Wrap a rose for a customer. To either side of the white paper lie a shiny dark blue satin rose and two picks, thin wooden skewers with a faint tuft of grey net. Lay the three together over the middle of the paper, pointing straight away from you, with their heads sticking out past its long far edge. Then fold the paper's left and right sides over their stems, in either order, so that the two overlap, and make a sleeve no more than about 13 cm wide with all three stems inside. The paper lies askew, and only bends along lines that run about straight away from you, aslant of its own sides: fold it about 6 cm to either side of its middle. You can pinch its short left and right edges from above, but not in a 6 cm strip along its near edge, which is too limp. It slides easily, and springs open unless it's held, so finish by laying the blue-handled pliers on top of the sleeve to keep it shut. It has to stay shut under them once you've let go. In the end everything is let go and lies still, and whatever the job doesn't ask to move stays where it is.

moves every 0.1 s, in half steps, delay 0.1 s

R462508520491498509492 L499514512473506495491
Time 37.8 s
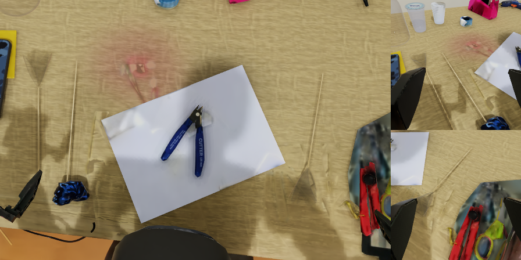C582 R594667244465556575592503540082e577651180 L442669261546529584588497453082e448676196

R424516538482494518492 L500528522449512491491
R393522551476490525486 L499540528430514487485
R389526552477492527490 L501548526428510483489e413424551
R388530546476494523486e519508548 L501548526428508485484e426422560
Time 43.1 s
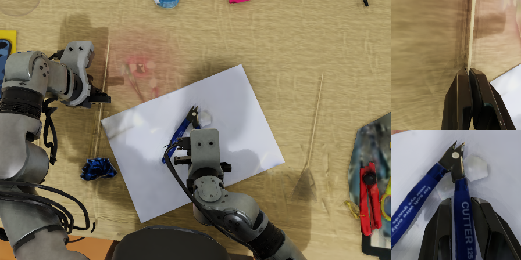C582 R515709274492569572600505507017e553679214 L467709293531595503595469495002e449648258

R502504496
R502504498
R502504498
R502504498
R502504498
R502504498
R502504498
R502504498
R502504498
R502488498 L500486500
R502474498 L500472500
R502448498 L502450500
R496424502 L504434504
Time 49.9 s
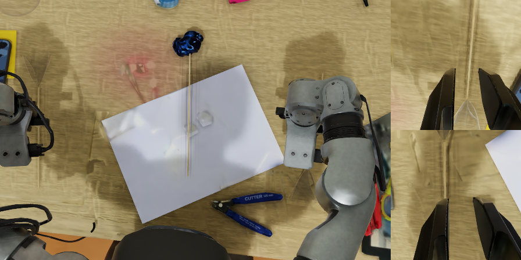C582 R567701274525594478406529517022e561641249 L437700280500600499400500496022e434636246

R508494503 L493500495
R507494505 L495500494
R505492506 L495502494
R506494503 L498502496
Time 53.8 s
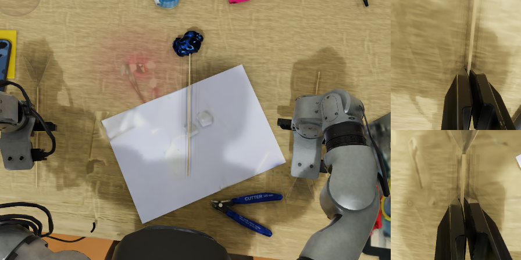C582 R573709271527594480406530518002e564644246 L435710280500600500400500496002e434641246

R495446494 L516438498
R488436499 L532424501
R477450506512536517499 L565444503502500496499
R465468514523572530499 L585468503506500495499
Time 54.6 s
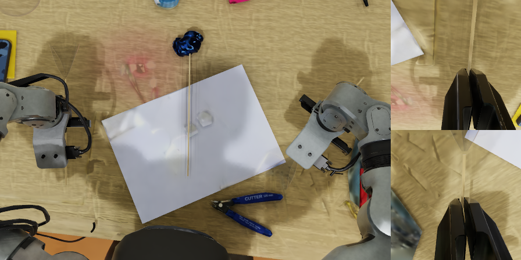C582 R569696274499599485431510572002e575637238 L455698281498600505400498497002e434637246

R453484531500608536499 L635492506504496496499
R457486533496606535499 L631494506502494498499e558536550
R457490535489604531499 L628496509e572536553
R461494532485602530499 L630492513500494498499
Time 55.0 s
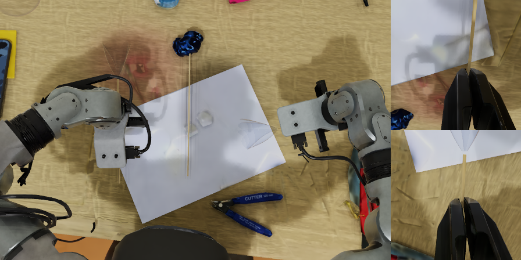C582 R562694279473596494488502599002e577638236 L480699281499600506400499497002e443642255

R461498534481600526499 L624492515500492498499
R461500534478598524499 L624496515496492498499
R462502538476596521499 L572520513498492500499
R468504540474596517499 L527538511500494502499
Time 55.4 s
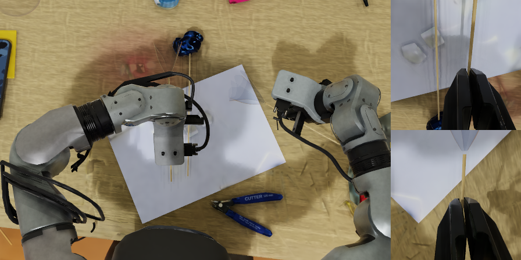C582 R554695284459591504544516588002e573639239 L503700282500600504400500496002e459647262

R468508540473594515499 L499540510
R472510537473596513499 L503530506
R470512537473594513499 L505514506e506492503
R470514537473594513499 L506504503e506488503
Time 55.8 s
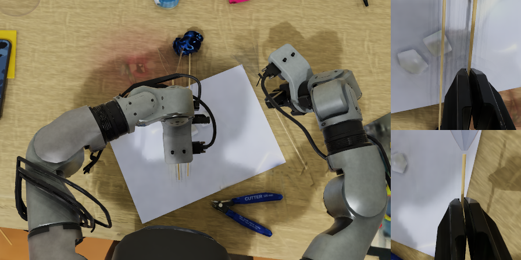C582 R547697292458590514582531548002e564642246 L504707283498600504400498493002e463650262

R486510522483562508499 L506498501
R505506506490532503499 L508496499
R508502499498508500499 L508492501
L508492501
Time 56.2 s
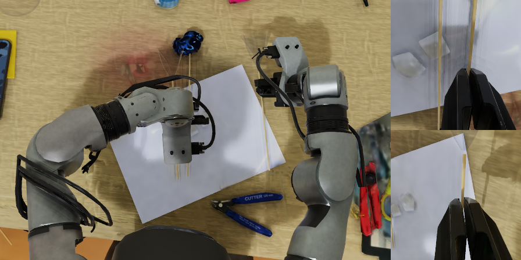C582 R544698296460590519591538515002e555641251 L503708283498600505400498494002e464649262

L506492501
L504496502
L504496502
hold
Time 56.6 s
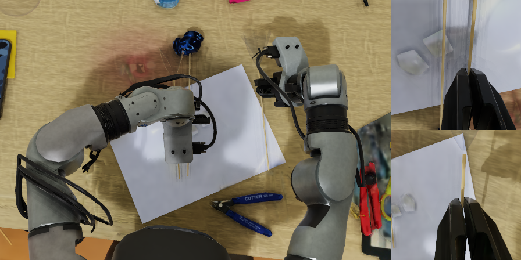C582 R544698296460590519591538515002e555641251 L504708283498600505400499494002e464649263

hold
hold
hold
L500498500500500498515
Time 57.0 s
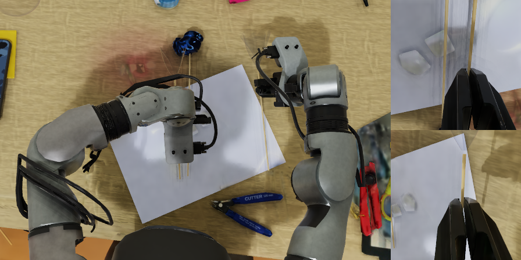C582 R544698296460589519591538515002e555641251 L504707283498600505400499494002e464648263

L500496500500500498515
L500482500500500500511
L498468500
R466498504498508502499 L489458491
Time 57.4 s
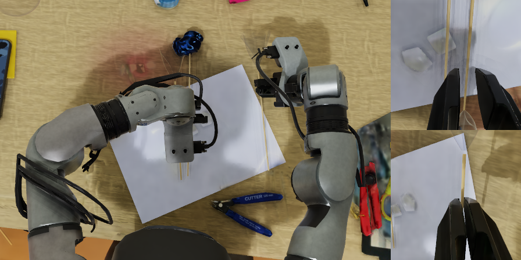C582 R544698296460589519591538515002e555642251 L505705284499600505400499494016e463648263

R430494507498516504499 L480454480
R402496508497520508499 L468468465498490498505
R390494509499520510499 L461482454496482498505e446478488
R391500511499520510499 L445494439494476499508e433478477
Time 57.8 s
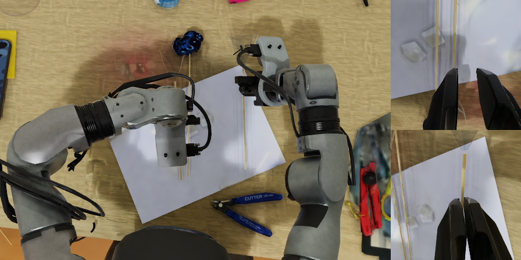C582 R534699297462590522592538506002e553644251 L500698281499600505400499490019e457644262

R393502513501520512499 L434500426494476499506
R433514513503514508499 L429504419494476499506
R469528511503508506499 L429506417494476499500
R493530509 L429508419494476499500
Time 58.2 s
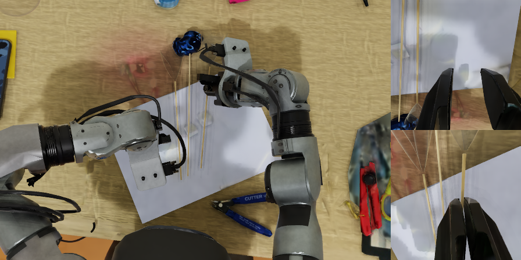C582 R518702298460588524590542497002e548650251 L488697270499600502404500474027e444640256

R500532502 L429508419494476499500
R498516504 L458508446496486498500
R496506504 L483506472
R494498505 L499506490
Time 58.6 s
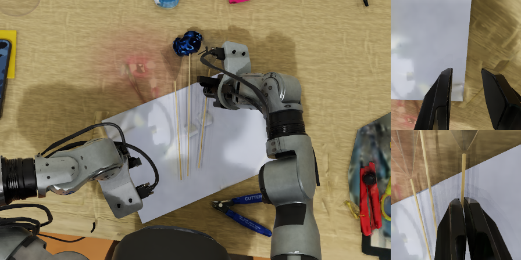C582 R519707298460588524590542495002e546650251 L477698259500600499408500461028e434638246

R492496505 L495506492
R492496503 L493506493
R492496503 L493506493
R494496503 L495506494
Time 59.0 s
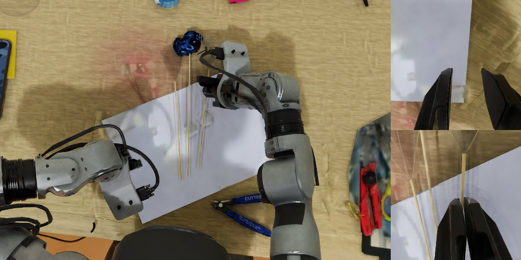C582 R518707298460588525591542496002e545649252 L477698258501600499408500461028e434638246

R496498500 L498504496
R496498500
R496498502
hold
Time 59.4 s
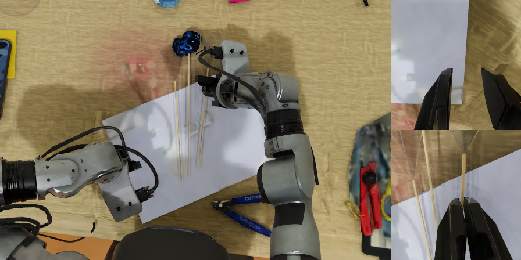C582 R518707298460588525591542496002e545649252 L477698258500600499408499461028e434638246

Re504506498
R504502500e506508497
Re506506497
hold
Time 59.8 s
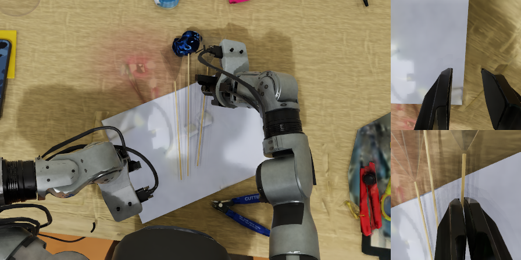C582 R518706299460588525591542496002e545649252 L477699258500600499408499461028e434638246

hold
hold
hold
hold
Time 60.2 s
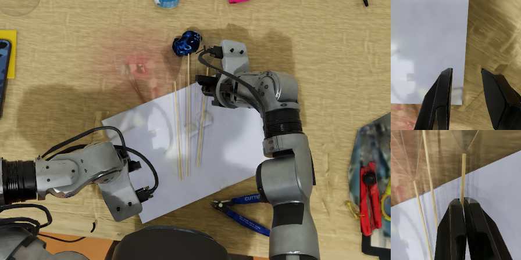C582 R518707298460588525591542496002e545649252 L477699258500600499408499461028e434638246

hold
R500500498500500500514
R500498500500500500514
R500480500500500502510 L500522502
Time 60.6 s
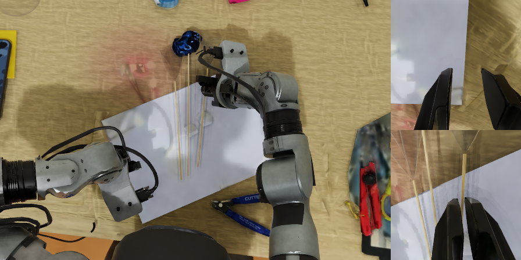C582 R518707298460588525591542496009e545649252 L477699258500600499408499461028e434639246

R504464502 L500544504
R510452503 L501554506
R518450500 L499548506
R534464498517492490506 L499534506
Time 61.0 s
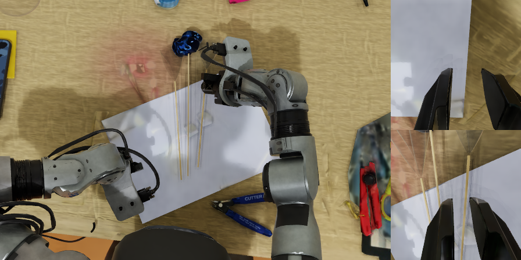C582 R520701298460588525591542496015e549651250 L477707257500600498408499461028e435642247

R540474500532480481506 L496522504
R551480503543472473508 L498512504
R555478508547470471506 L500506502
R557488506545470469506 L500502502500498502472
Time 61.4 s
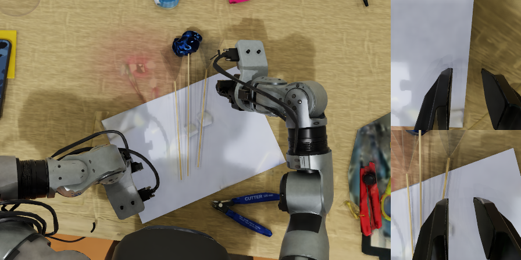C582 R529699298467587536594531512024e556655246 L477709258500600498408499461028e436644248

R553492509545470471500 L500502502500498502472
R549496511543470473500e564498455 L500502502500500500486
R549498511544470475500e559496452 L500500500500500500493
R527498509529480485500 L500484500500500500493
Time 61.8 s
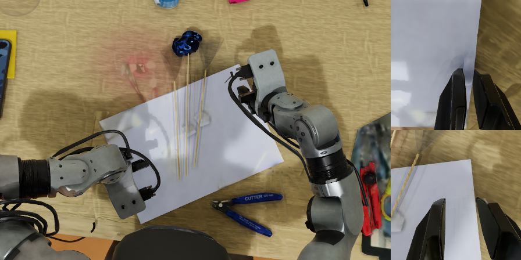C582 R540699298474581552594509534028e566657238 L477710258500600499408499460008e436644248

R507496507515490494500 L502468500500500500493
R501492508508498499500 L512452501
R505494506 L520446498
R509496505 L516462498
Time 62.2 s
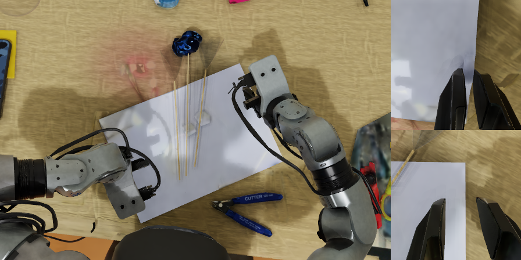C582 R541699298473577557591502541028e570657235 L478704258499600500408499461008e435642248

R511496505 L508482497
R508496503 L502494498
R506496503 L502496500
R504498502 L502496500
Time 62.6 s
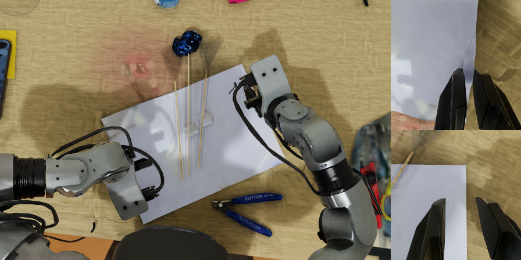C582 R542699299473577558591501541028e570657235 L479701258500600499408499461008e436641248

L502496500
hold
hold
hold
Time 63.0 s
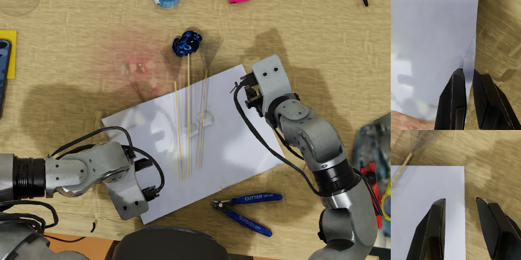C582 R542698299473577558591501541028e570657235 L479701258500600499408499461008e436641248

hold
R502524504
R505546506
R507556505
R502554502
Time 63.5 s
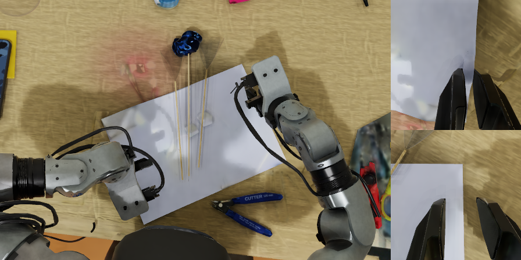C582 R543702300474576559592501540028e569658234 L479701258500600499408499461008e436640248

R500538500
R500528500
R498516498
R496512498
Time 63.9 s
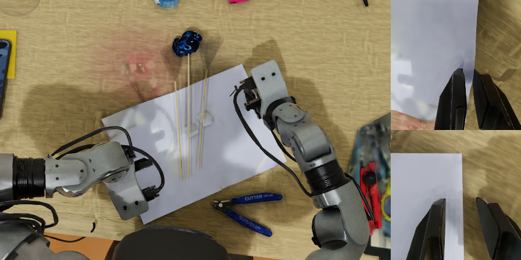C582 R543708300474576559592500540028e568660234 L479701258500600499408500461008e436640248

R496508496498498500472
R498506498498498500472
R498506496498498500486
R500504498498500500493
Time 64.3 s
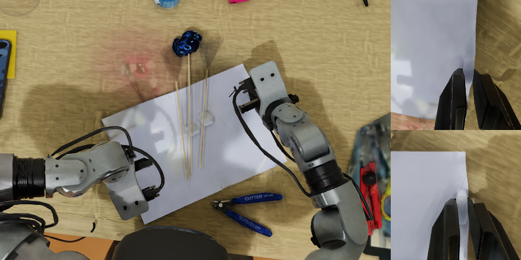C582 R543709300473576559591501540009e568661234 L479701258500600499408499461008e436640248

R498502500500500500493
R498502498498500500493
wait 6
R500498500 L518484500
R500496500 L534466500
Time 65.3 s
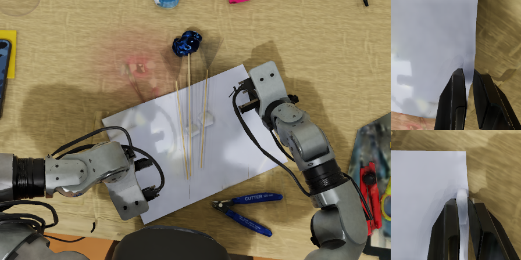C582 R543709300474577558591501540009e568661234 L480700258500600499408499461008e437641249

R500494500 L554462498
R500494500 L562468496
R500494502 L568484497499498494493
R500494502 L566498499499496490493
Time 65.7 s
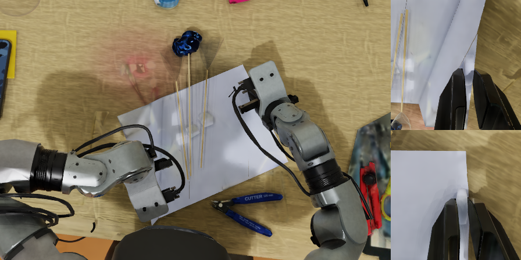C582 R543709299474577558591501540009e568660234 L490695258501600499407500463008e443641255

R500494502 L561516504501494486493e543510524
R500494502 L557524504500496484493e536512516
R500494502 L543536504501496486493
R500494504 L536540502500498484493
